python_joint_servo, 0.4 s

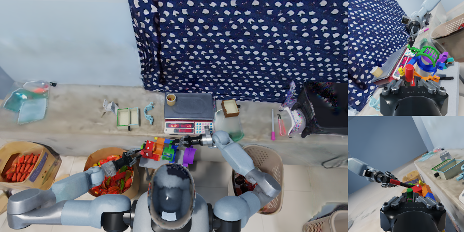R joints -21 46 -24 87 62 -23 -55, 434 25 164, -5 98 -19, 87 -5 -49, 16. L joints 32 4 45 -117 -12 -32 -14, 377 198 152, 61 -75 -26, -69 -34 -64, 23. Camera -88 -12 1334, 52 2 -85, 4 -100 0
right.servo_j([-0.358, 0.794, -0.411, 1.525, 1.075, -0.401, -0.965])
right.gripper.move(0.016)
left.servo_j([0.561, 0.067, 0.783, -2.038, -0.203, -0.551, -0.236])
left.gripper.move(0.023)

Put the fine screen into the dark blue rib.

right.servo_j([-0.345, 0.825, -0.428, 1.479, 1.048, -0.376, -0.979])
right.gripper.move(0.000)
left.gripper.move(0.022)
